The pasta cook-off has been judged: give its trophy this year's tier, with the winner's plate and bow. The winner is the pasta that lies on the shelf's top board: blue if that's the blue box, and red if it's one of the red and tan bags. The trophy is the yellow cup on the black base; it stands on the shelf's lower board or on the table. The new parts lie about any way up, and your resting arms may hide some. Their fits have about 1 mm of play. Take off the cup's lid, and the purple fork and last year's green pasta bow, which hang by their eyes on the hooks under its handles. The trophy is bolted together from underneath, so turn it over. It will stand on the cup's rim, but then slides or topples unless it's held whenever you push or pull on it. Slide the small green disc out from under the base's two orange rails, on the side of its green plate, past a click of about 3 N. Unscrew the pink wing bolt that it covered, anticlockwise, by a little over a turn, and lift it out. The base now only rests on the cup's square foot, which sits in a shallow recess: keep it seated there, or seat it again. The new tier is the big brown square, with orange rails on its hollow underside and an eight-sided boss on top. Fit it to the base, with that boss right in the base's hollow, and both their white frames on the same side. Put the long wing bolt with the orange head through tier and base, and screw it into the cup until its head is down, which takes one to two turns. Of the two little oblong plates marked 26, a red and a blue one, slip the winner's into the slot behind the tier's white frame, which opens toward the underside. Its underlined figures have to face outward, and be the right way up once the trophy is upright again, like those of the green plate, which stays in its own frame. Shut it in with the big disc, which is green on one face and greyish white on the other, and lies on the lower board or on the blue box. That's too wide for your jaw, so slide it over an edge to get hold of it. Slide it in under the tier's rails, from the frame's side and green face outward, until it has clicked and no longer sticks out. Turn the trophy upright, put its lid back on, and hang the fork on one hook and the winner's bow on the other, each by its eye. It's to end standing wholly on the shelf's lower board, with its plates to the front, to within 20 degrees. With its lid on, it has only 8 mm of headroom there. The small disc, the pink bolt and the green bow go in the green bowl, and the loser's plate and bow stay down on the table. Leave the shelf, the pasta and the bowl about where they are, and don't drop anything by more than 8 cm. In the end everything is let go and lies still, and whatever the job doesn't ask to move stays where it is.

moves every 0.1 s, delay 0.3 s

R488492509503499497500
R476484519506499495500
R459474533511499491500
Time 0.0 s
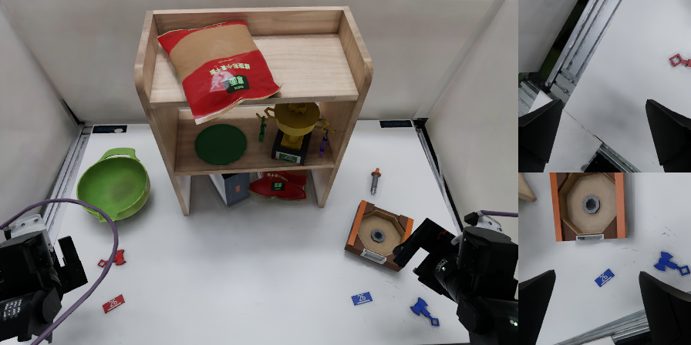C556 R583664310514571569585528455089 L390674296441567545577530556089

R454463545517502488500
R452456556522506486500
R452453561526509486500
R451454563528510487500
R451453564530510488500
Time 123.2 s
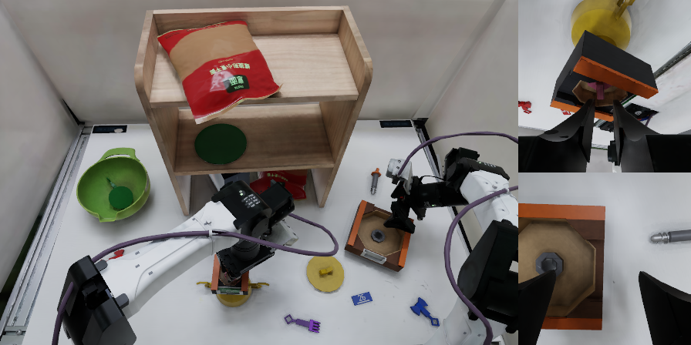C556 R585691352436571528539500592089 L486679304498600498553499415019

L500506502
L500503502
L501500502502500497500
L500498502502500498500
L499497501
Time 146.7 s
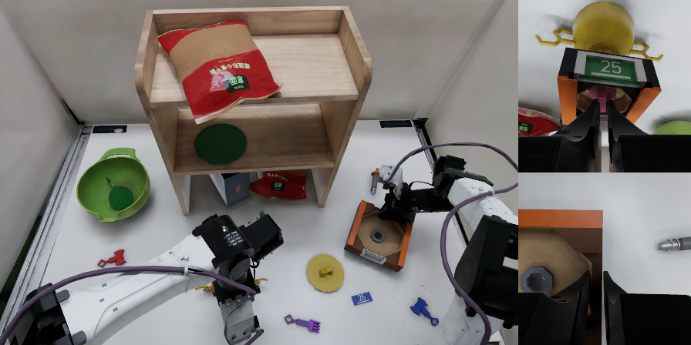C556 R583699354435571529541500591012 L486681305500600501406501467007

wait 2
L500500500
L500502500
L500502501500491500493
L500502501500483500493
L500502501500466500493
L500502501499453500493
L501502503499443500493
L501503503499438501493
L500503502499436501493
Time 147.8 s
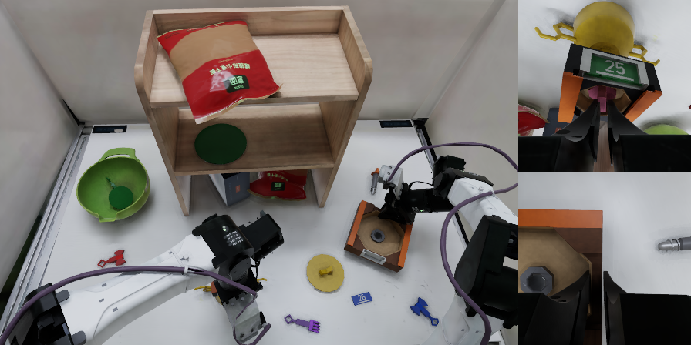C556 R583699354435571529541500591012 L486681305502600501416502446007

L500502502499435500493
L499502503499434500493
L498502503499433501493
L499503503498433501493
L498504503498433501493
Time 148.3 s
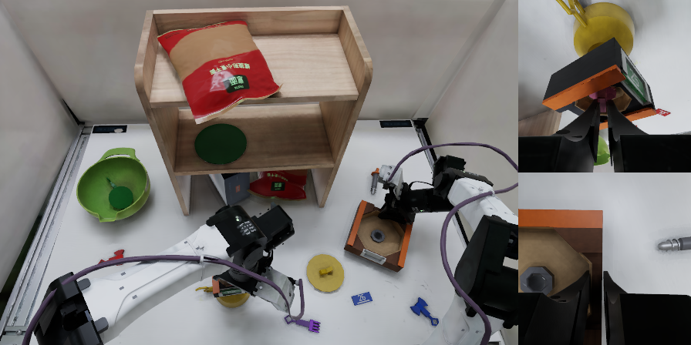C556 R583699354435571529541500591012 L486681305502600501471502404007

L498503502499433501493
L498503502499433501493
L499502503499434502493
L500503503499434502493
L500503503499434502493
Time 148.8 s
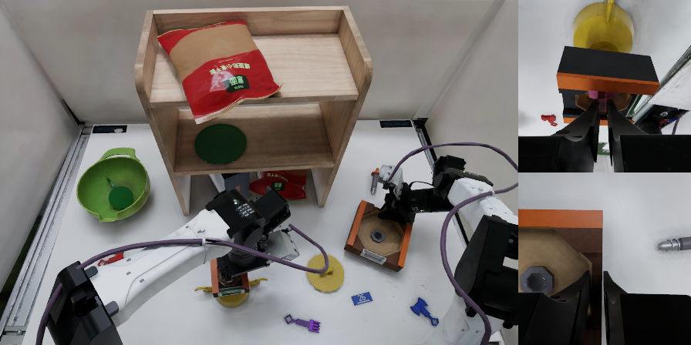C556 R583699354435571529541500591012 L485680305502600500539500408007

L500504503499433502493
L499504503499433502493
L499504503499433501493
L498503502500442501493
L498502502500451501493
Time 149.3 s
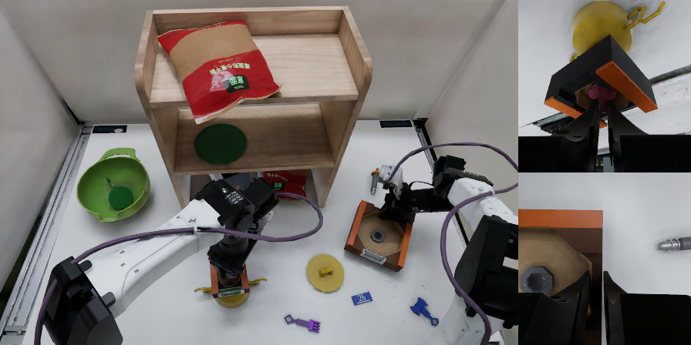C556 R583699354435571529541500591012 L485680304502600500595498468007

L499502503501468501493
L498503504501480501493
L498503504501489501493
L497503504501494501493
L496503504501496501493
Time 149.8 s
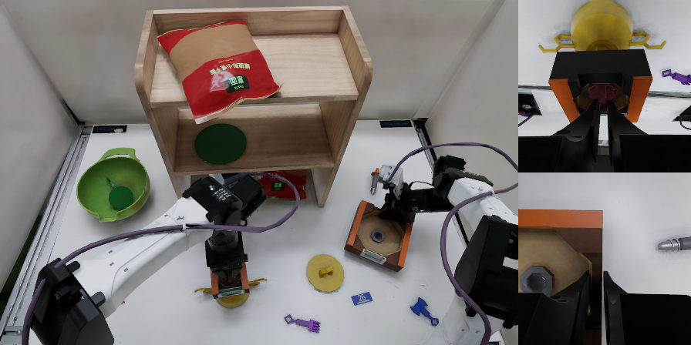C556 R583699354435571529541500591012 L485680304501600499598499520007

L496503504
L496503503
L497502502
L497502502
L498502502
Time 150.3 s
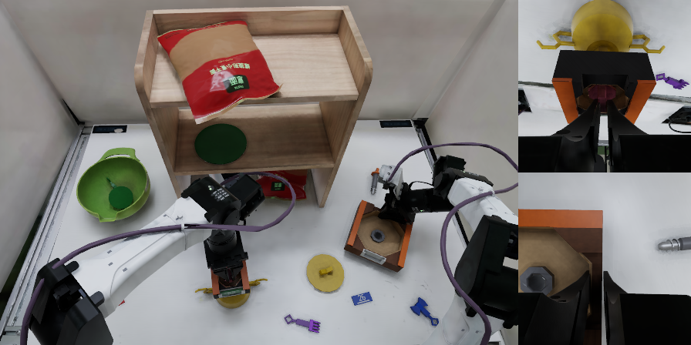C556 R583699354435571529541500591012 L485680304502600499597499525007

L498502502
L498502502
L498502502
L498502502
L498502502
L498502501
L498502501
L498502501
L498502501
L499502501
L499502501
L499502501
L499502501
L499502501
L499501501
L499500500
L500499500501498501493
L500497500501496501493
L499495500501491501493
L499492500501487501493
L499490500501484501493
L500487499500483500493
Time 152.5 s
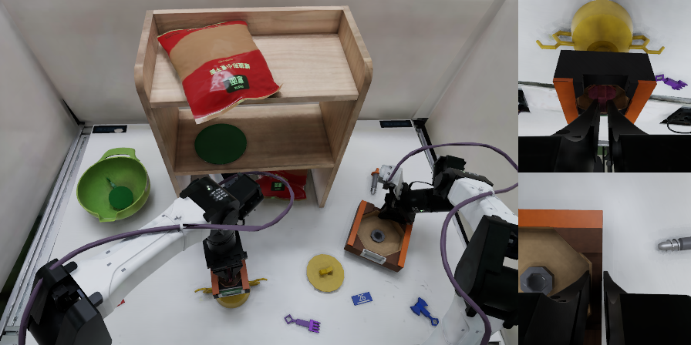C556 R583699354435571529541500591012 L485680304502600499596499527007

L501486499500484499493
L501485499500486499493
L501485499501489498493
L502485498501493497493
L503485498501495497493
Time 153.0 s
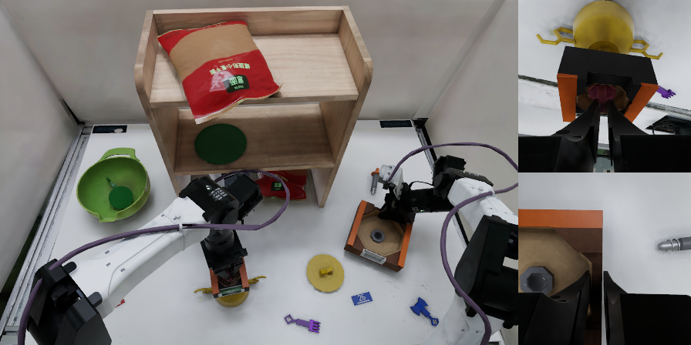C556 R583699354435571529541500591012 L485680305499600499591501542007

L503485497500496497493
L504485497500497496493
L504485497500498496493
L505487497500499496493
L505490497500500496493
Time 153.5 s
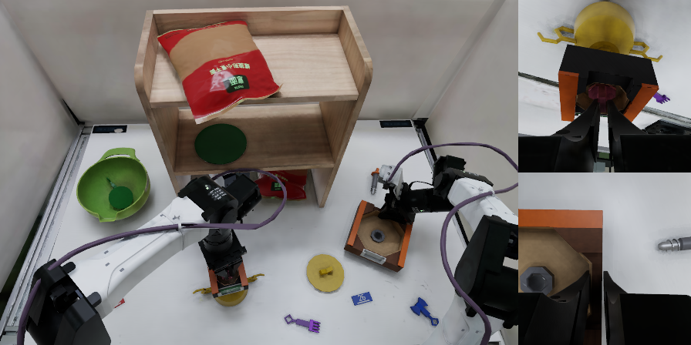C556 R583699354435571529541500591012 L484680305497600500588503547007

L505495497499500497493
L505500497498501497493
L505501498
L504502499
L503502500
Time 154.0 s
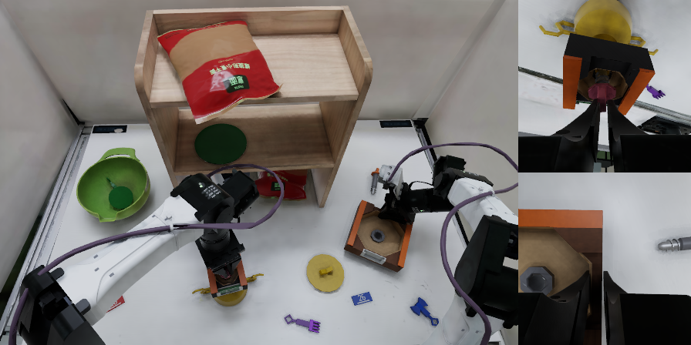C556 R583699354435571529541500591012 L484676305499600501588500548007

L503502501
L502502501
L502502501
L502502501
L501502500
L501502501
hold
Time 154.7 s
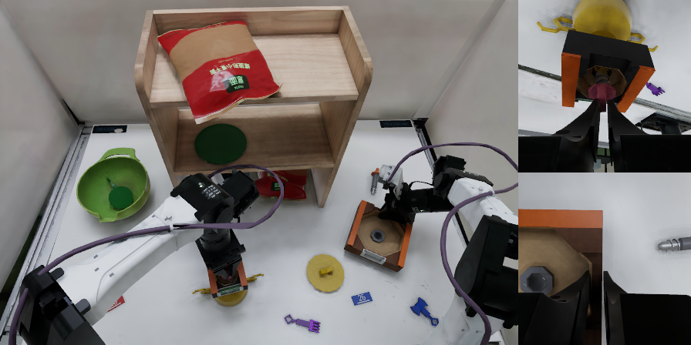C556 R583699354435571529541500591012 L484676304500600500588500548007

L500502501
hold
hold
hold
hold
hold
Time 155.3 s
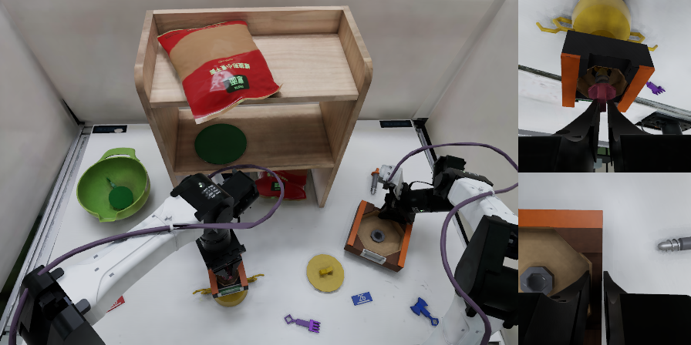C556 R583699354435571529541500591012 L485676304501600500588499547007

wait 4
L499494499
L499489499
L499481499
L499475499
L497470496
L494468492499499503493
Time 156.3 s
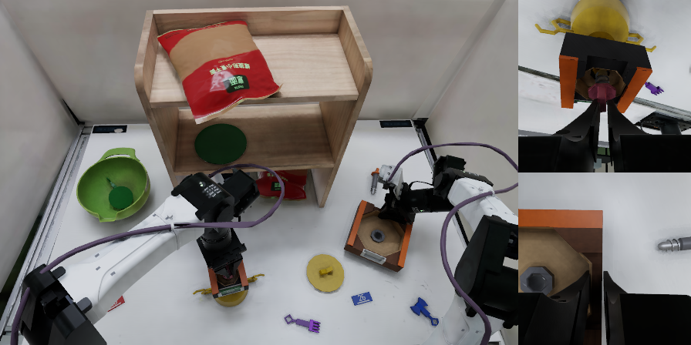C556 R583699354435571529541500591012 L485675305502600501588498547007

L482472482502494505493
L470477472505489507493
L446484478509483509493
L427484491515478510493
L418489514517476510493
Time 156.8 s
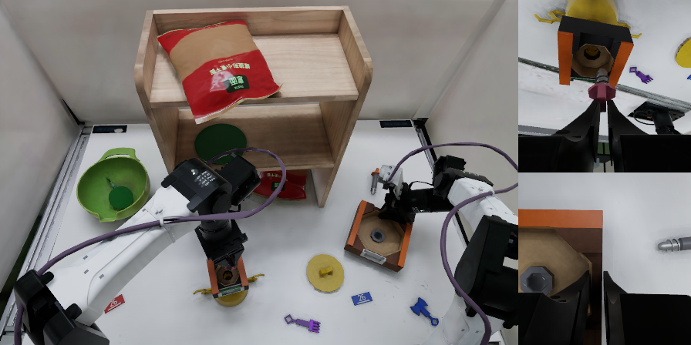C556 R583699354435571529541500591012 L485665305503600503586496550007

L416497532518476511493
L420505545515479511493
L427510551514483511493
L431509558514487510493
L433508561515489510493
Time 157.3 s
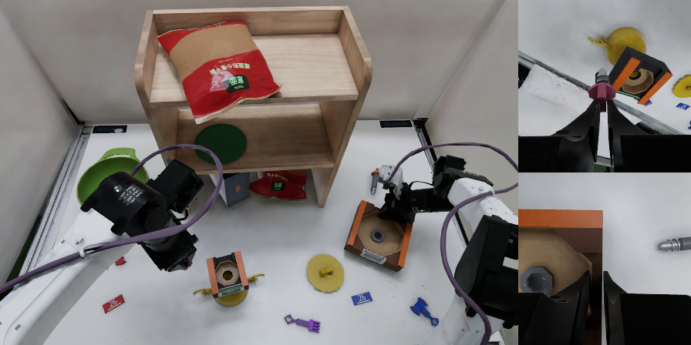C556 R583699354435571529541500591012 L458661307492598518569493572007

L435510565514491509493
L437513568512492509493
L439513571511493509493
L441509574512493509493
L443502579514494508493
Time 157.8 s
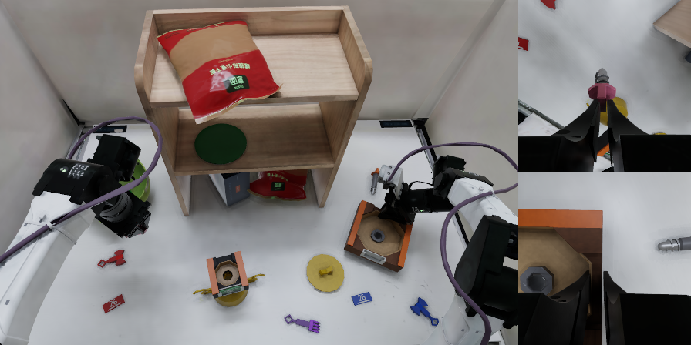C556 R583699354435571529541500591012 L433665328481594527554487583007

L444499581515494508493
L450505573513495508493
L456512564511495507493
L472528542508497506493
L483538526507498506493
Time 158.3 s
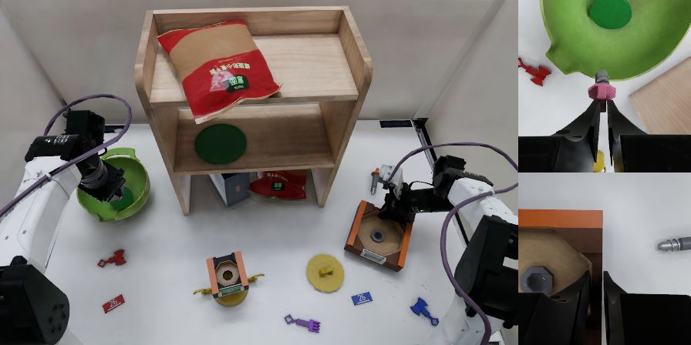C556 R583699354435571529541500591012 L413672351474591532546483587007

L491539515506499505493
L493540509505500505493
L493531511505500505493
L493527511506499505493
L494517510505499504493
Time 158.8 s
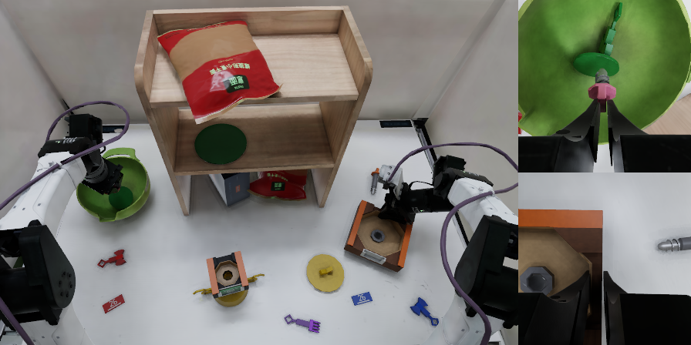C556 R583699354435571529541500591012 L406688361472590534544481588007

L494513506503499504493
L495511501500499504493
L496511498499499503493
L496511498498499503493
L496512497498499503493
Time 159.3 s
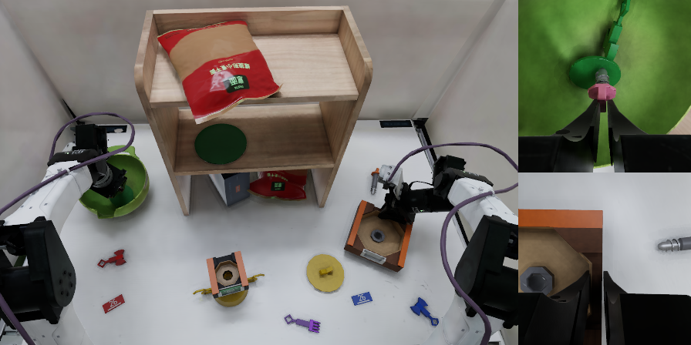C556 R583699354435570529541500591012 L405692365471587540545476586008

L496511497498499503493
L497511496497499502493
L498510494496499502493
L499510492496500501493
L500510492496500501493
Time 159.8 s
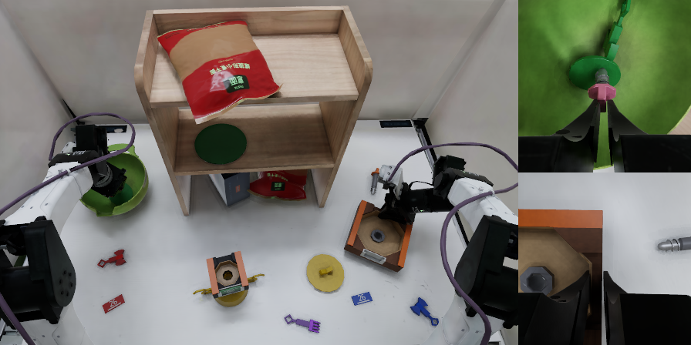C556 R583699354435570529541500591012 L404692366469585542544474586007

L500510492496500501493
L500510491495500500493
L501510491495500500493
L501510491495500500493
L501510491495500500493
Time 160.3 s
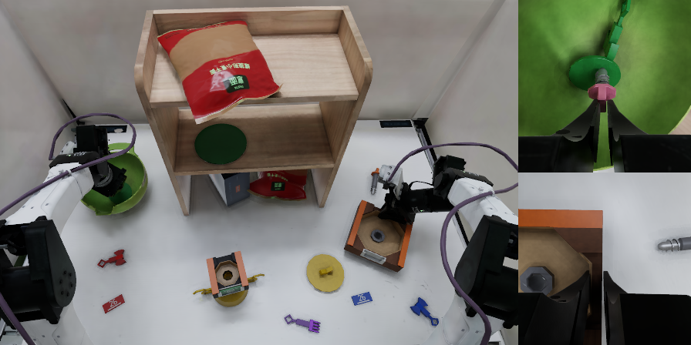C556 R583699354435570529541500591012 L404693366467585542545474586007

R500493500 L501510491495500500514
R500486500 L501510491495500500514
R499473500 L501497491495500500513
R498462499 L501473496
R485457488500498499490 L500443503503500500500
R472458477499496500490 L500425507506500500500
R456465465497494500490 L500420507507500500500
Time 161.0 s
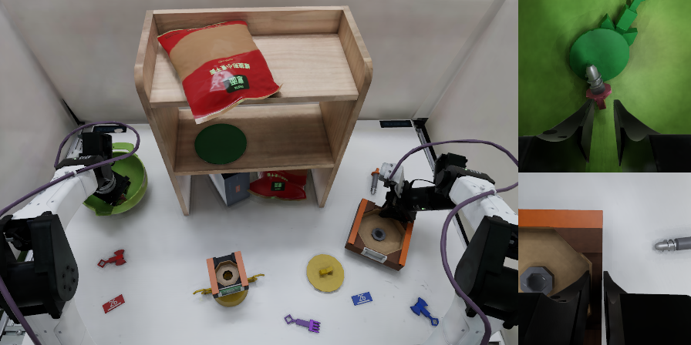C556 R583695355436570530541499591012 L404699362468588534544483588020

R447472458495493501490 L501424504506500500500
R443481454493493502490 L501434499505500500500
R445485456492494501490 L501441498505500500500
R446486460493495501490 L501455498505500500500
R446486462493495500490 L501463498505500500500
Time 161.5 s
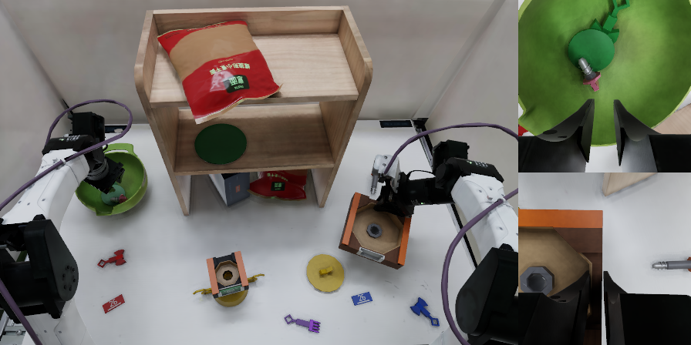C556 R568678346433569527532494595012 L404683364468588534544482588020

R446488465494495500490 L501467501506500500500
R446489467494495499490 L501468503507500500500
R446492470494495498490 L500467506509500500500
R446493474494495497490 L500467507509500500500
R446494479496495497490 L500469507509500500500
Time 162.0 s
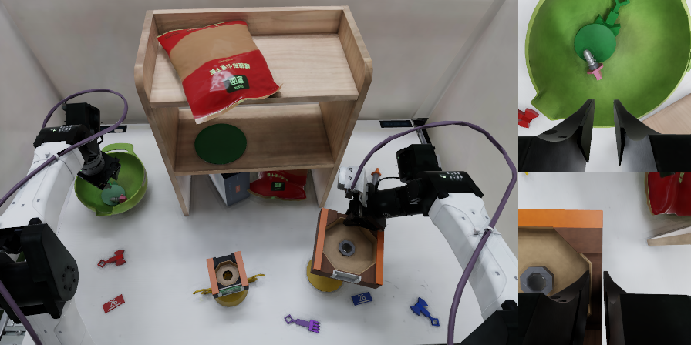C556 R544668331428568516518496598012 L404680362468590531544485589020

R445492484497495497490 L500474504507500500500
R443488490500495498490 L501483501505500500500
R440485495502495499490 L501494500
R437491500501494498490 L501503500
R436499503499494497490 L501507500
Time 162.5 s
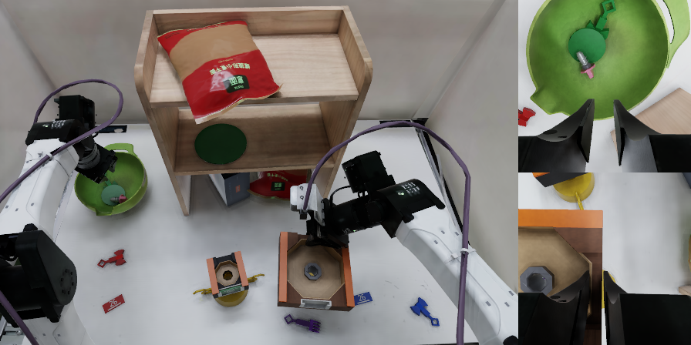C556 R521663317428569501502501600012 L404671364467586538544479587020

R436505508499493497490 L501507500
R438507510500493497490 L501507500
R444509513501494498490 L501507500
R450510515501494498490 L501507500
R460515516501495497490 L501507500
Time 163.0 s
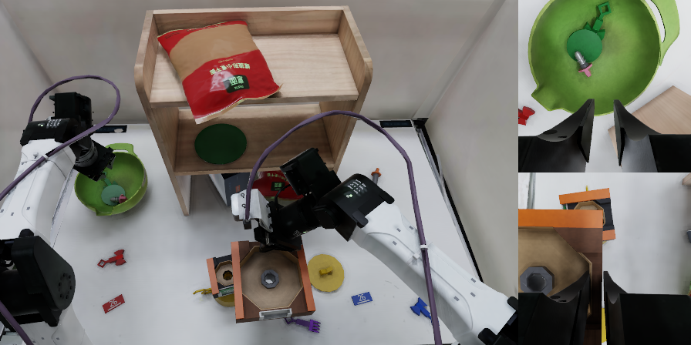C556 R496658312428568489485500599012 L404670364467586539544478587020

R466517518501495497490 L501507500
R472520519501495497490 L500507500
R476521520501495497490 L500507500
R484519515500496497490 L500506500
R491516509500498498490 L500505500
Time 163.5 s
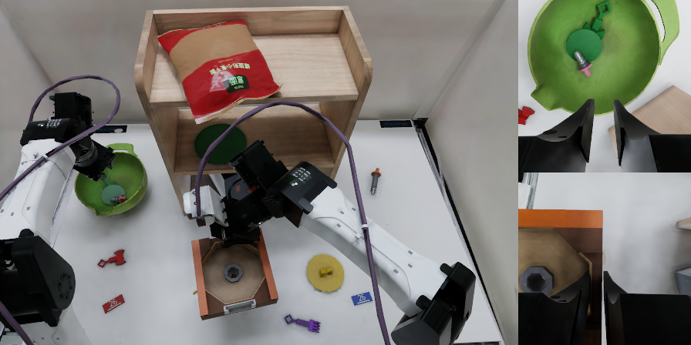C556 R479659315429568483475499597012 L404670364467586539544478587020

R496513503 L500502500
R497509502
R496509502
R497509503 L500498501
R497509502 L500498501
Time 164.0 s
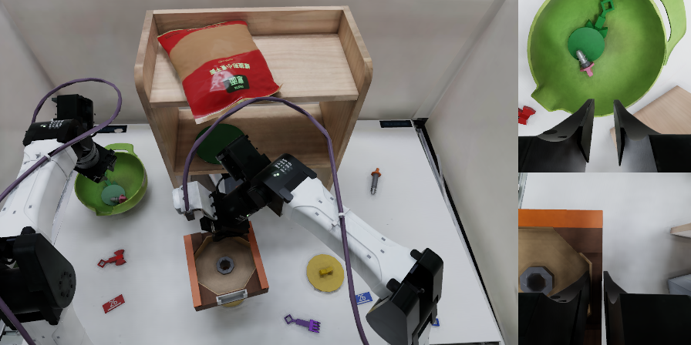C556 R476662318430569481473499596012 L404672363468587537544479587020

R497509503
R497508503
R498508502
R499506502
R500503501
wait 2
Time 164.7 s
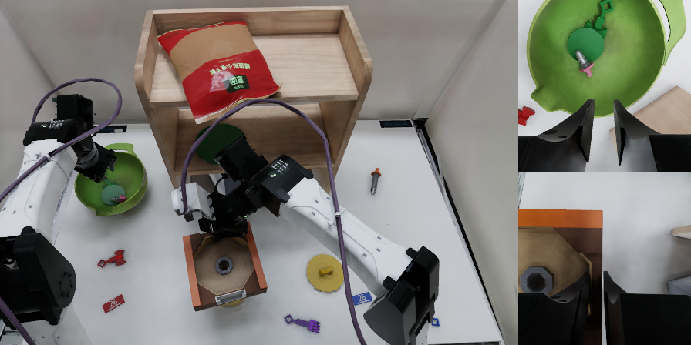C556 R475664318431570480473500596012 L404672364468587538544479587020

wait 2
R503502501
R505504502
R504506502
R503504502
R501502502
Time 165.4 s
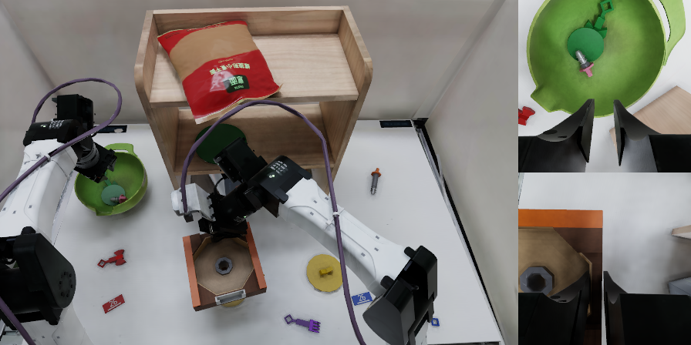C556 R475665318431570480472500596012 L404672364468587538544479587020

R501501502
R500500502
R500499502
R501499502
R501502502
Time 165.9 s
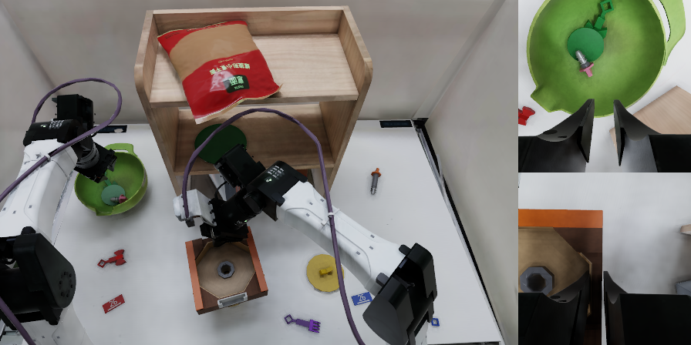C556 R476670318432571479472502596012 L404672364468587538544479587020

R501503503
R501503504
R502503505503501499490
R502503505503502499490
R503503505503502499490
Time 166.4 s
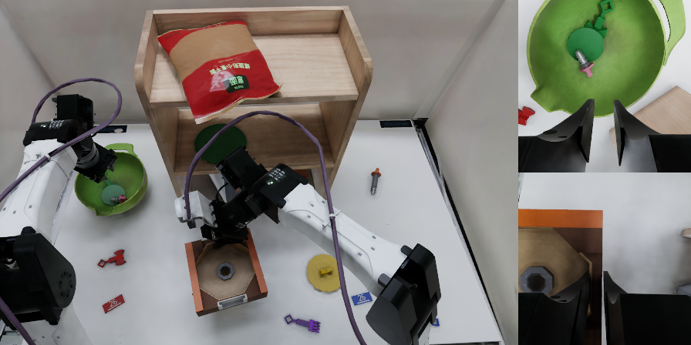C556 R475670317431569478471502596012 L404672364468587538544479587020

R503503505503502499490
R503503506503501498490
R502503505502501498490
R502504505502501498490
R501503505
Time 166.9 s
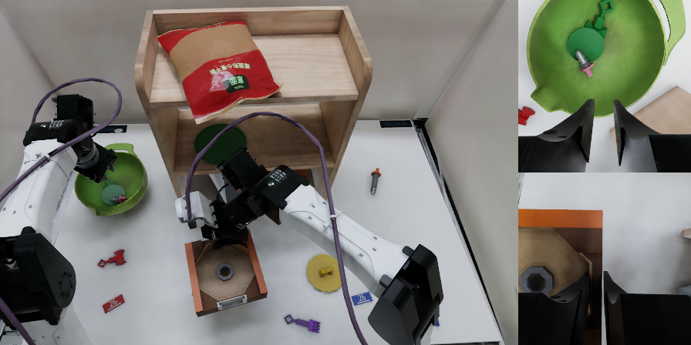C556 R475670317430568478472501596012 L404672364468587538544479587020

R501503504
R501503504
R501503504
R501503504
R501503504
R501502504
R501502504
R501503503
R501503503
R501503501
R499495493496499502490
R498489491496499504490
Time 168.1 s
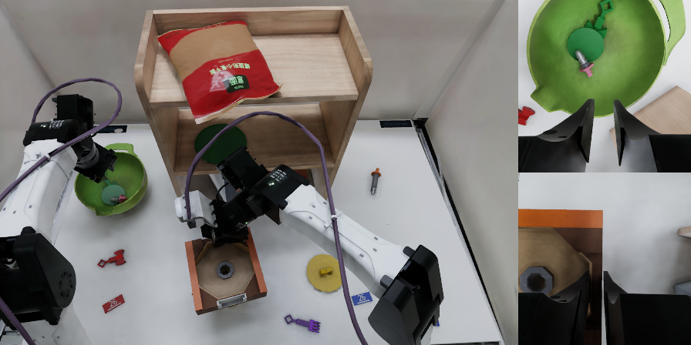C556 R476670319431570482473498596012 L404672364468587538544479587020

R498489491496499504490
R499492493496499504490
R499494494496499503490
R500497496497499503490
R500499497497500502490
R500501499497500502490
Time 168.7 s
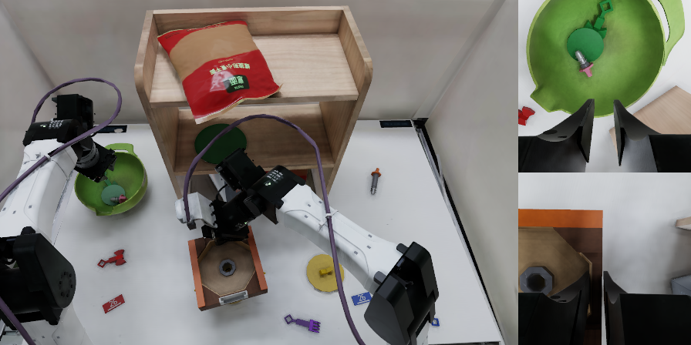C556 R476673321433572483473497596012 L404672364468587538544479587020

R500503500497500502490
R500503500497500502490
R499503499497500502490
R499503499497499502490
R499503499498499502490
R499503499498499502490
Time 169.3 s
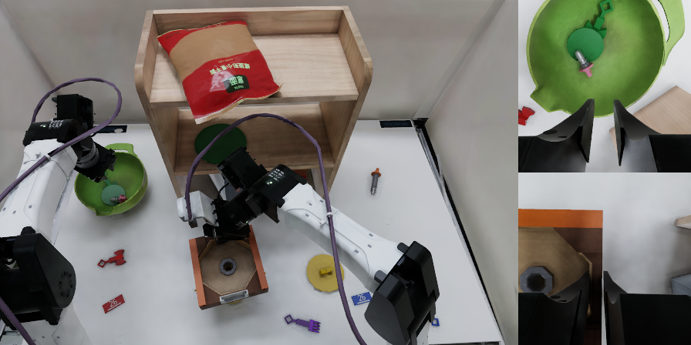C556 R477673321433572483474498596012 L404672364468587538544479587020

R499503499
R499502498
R499502498
R499502499
R499501499
R499501499
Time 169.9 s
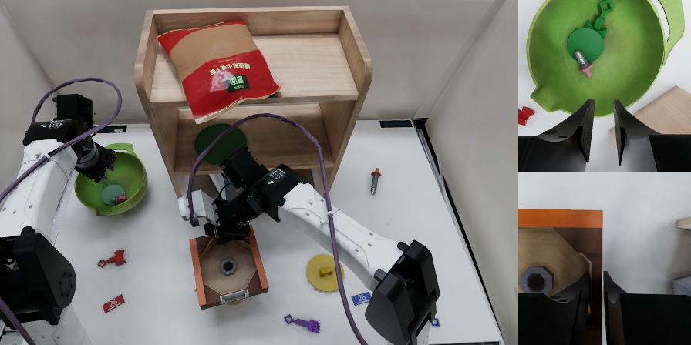C556 R477674321432571482473499596012 L404672364468587538544479587020

R499501499
R499501499
R499501499
R499501499
R499501499
hold
R499501499499500500525 L502506497493509497500
R499501499499500500525 L505512494486517495500
R503497500500500500523 L508521490476529492500
R507494500 L510536484467537489500
R511487501 L512546476462539488500
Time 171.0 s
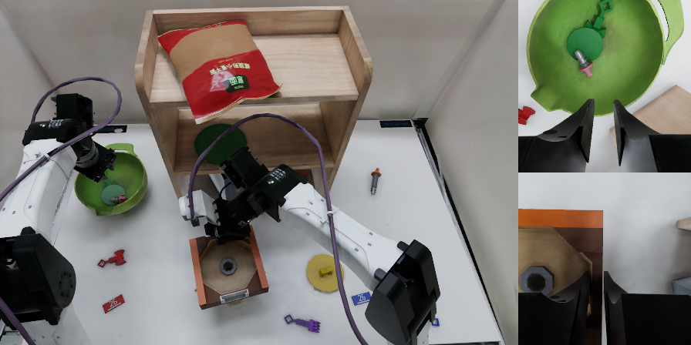C556 R476674321431570482473499596034 L405669364470587539548479585020

R515480502 L515547470462539487500
R517470502 L514543467469530489500
R517460504 L512539469477521491500
R515453502 L509537473484513494500
R515453498500501499500 L507538481490507495500
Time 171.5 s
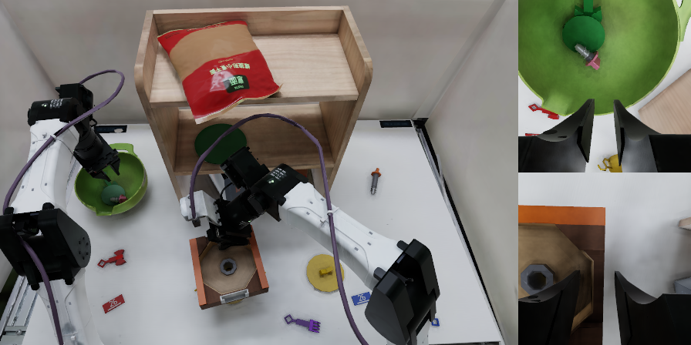C556 R478673321432571480472500596036 L406680365489598518576496565020

R518463494498502498500 L508532484494504496500
R522474492498504497500 L509520488499503497500
R526484490497505496500 L509506490502502498500
R528483490498506496500 L510497492503502498500
R529476489500507497500 L511496491503502498500
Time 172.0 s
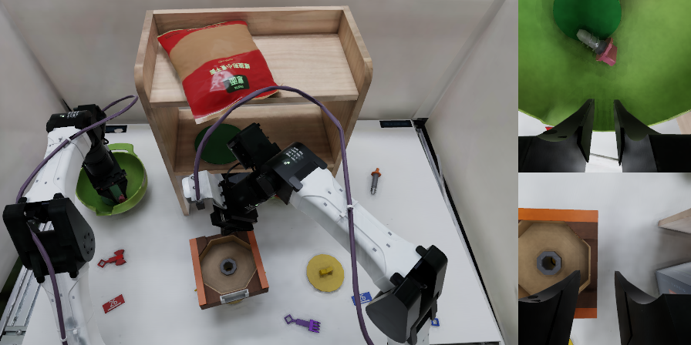C556 R481658323430569483473497596036 L408694357494600502582503558020

R530469489502508499500 L511500489
R534467488503510498500 L512504486499502498500
R538468489503511498500 L513503487498501497500
R544469490502514497500 L514503487498501497500
R548472490501516496500 L514502485498501497500
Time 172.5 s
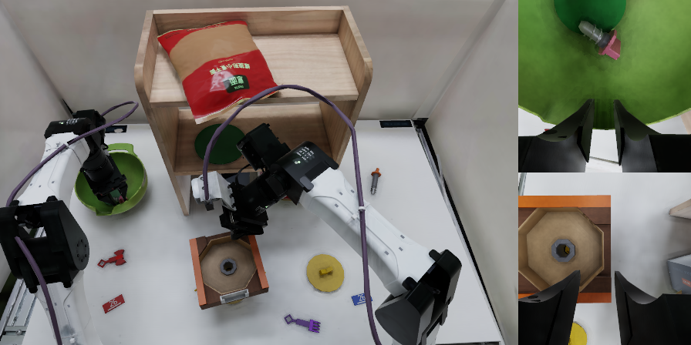C556 R487656320431570483477500597036 L409692354494600507582501558020

R558472489500521495500 L513503485498501497500
R565472488499525495500 L512502487497501497500
R580473488496533494500 L508500494497500497500
R590474489493540494500 L504499498497500497500
R596480496489549493500 L504491499497500497500
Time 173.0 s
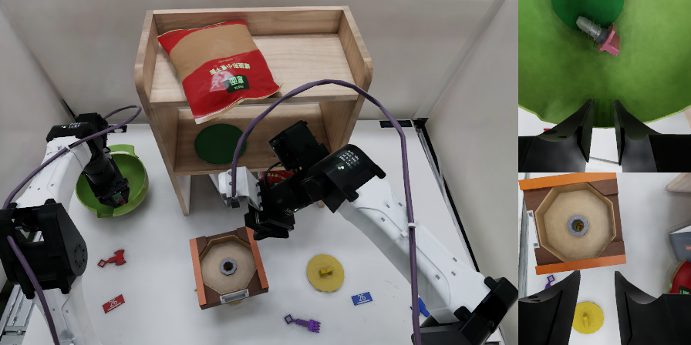C556 R501648317431572494492500600036 L410692353494599508583501556020

R597488501485555493500 L503485499497500497500
R592498512482558494500 L505482495495501497500
R589507520479560494500 L506482491492501497500
R582515532480559495500 L506485488491501496500
R577519540481557495500 L506487487490501496500
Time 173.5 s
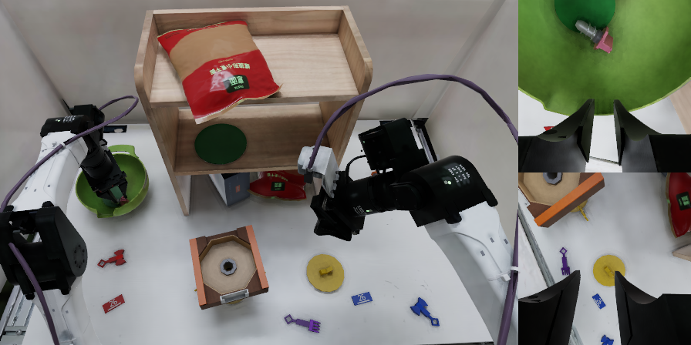C556 R534640320438575524546509589036 L410684356493599513583498556020

R569526550484552495500 L506498484490500496500
R566527557488548494500 L507506485490501496500
R561530561493543493500 L507512486490501496500
R558531563497539492500 L506513489491501497500
R553535565501535490500 L506513491493501497500
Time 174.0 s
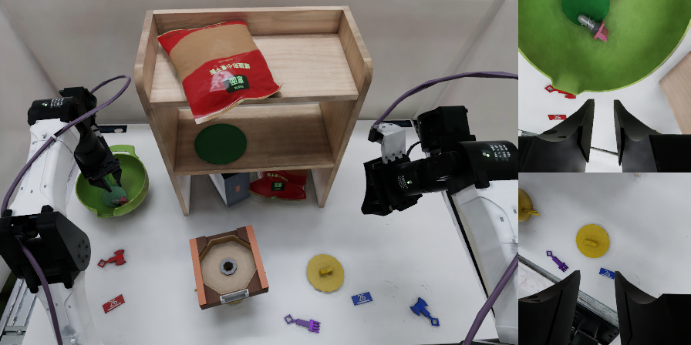C556 R561651336463586536589522539036 L410675356493599513583499556020

R551539565502532489500 L506513493494501497500
R546541564504529488500 L505511494495500497500
R543541563505526488500 L504510494495500498500
R538541558507524487500 L502509494495500498500
R534539556508522487500 L502506496497500499500
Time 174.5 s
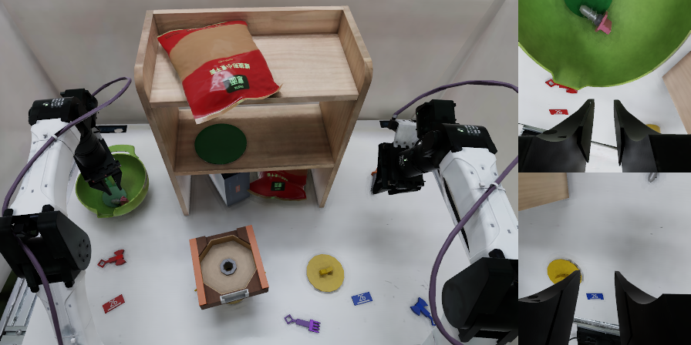C556 R576671358483592537599517502036 L411676355494599510583499556020

R530536551509520487500 L501502498
R526535547509518487500
R521527540508515488500 L499497501
R518520535508513489500 L499497501
R514505525507510491500 L499497501
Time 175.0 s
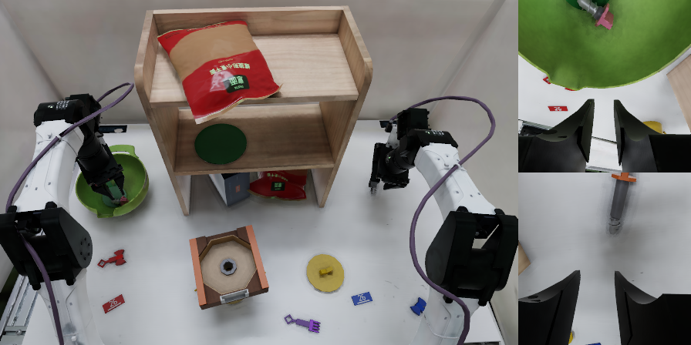C556 R584694374500592539598508482036 L412679353496600505583500556020

R511493520507507492500 L500497501
R511484515507506493500 L499497501
R511482513507505494500 L499497501
R510483511506505495500 L499497501
R510484509505505495500 L500497501
